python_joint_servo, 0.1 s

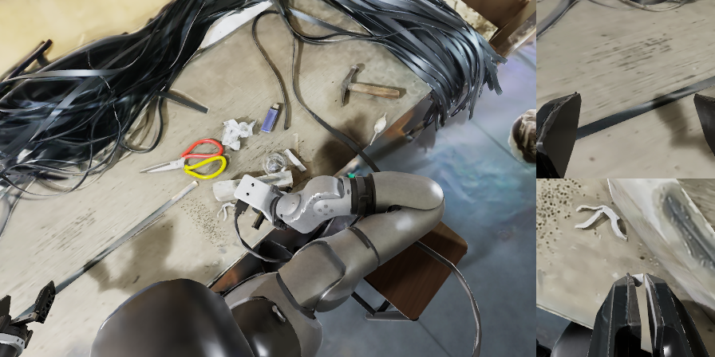R joints 17 -80 -7 -57 102 43 -38, 167 -156 52, 48 22 -85, 41 -91 -1, 7. L joints -19 51 32 -24 6 81 -74, 290 276 116, 71 -34 -62, -36 -93 9, 80. Camera 49 -93 711, 22 -18 -96, -63 -77 0
right.servo_j([0.299, -1.402, -0.124, -0.999, 1.778, 0.756, -0.657])
right.gripper.move(0.007)
left.servo_j([-0.334, 0.893, 0.556, -0.414, 0.096, 1.406, -1.296])
left.gripper.move(0.080)

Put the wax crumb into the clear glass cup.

right.servo_j([0.388, -1.458, -0.425, -0.992, 1.788, 0.878, -0.414])
right.gripper.move(0.000)
